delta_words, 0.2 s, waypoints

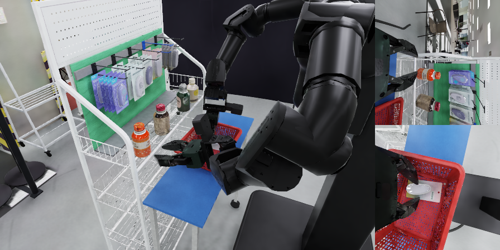R 112 702 963, -1 100 0, -22 0 -98, 57. L -94 530 659, -86 30 41, 43 0 90, 50. Camera 618, 0 54 84, 100 0 0

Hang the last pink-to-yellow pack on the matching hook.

R right 1 down 11 away 1 tipaway 0 close 38 L right 0 open 1
